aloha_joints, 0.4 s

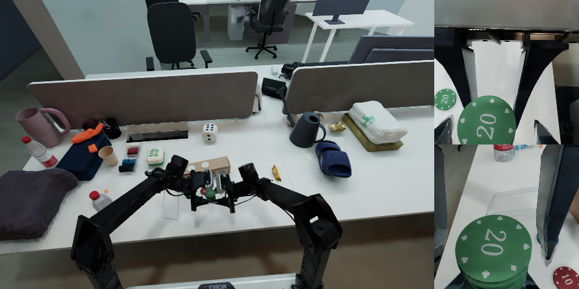R joints 21 106 64 -8 -59 -47, 337 -15 115, -2 91 -40, 100 1 -1, 39. L joints -28 104 84 -41 38 51, 335 4 147, 1 -72 -69, -100 -3 1, 63. Camera -41 -13 867, 67 -4 -75, -7 -100 -1
[-0.497, 1.817, 1.458, -0.709, 0.661, 0.890, 0.71, 0.375, 1.845, 1.109, -0.137, -1.027, -0.822, 0.44]

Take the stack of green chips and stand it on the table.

[-0.412, 1.738, 1.477, -0.856, 0.689, 0.960, 0.72, 0.178, 1.723, 0.964, -0.173, -1.062, -0.889, 0.28]
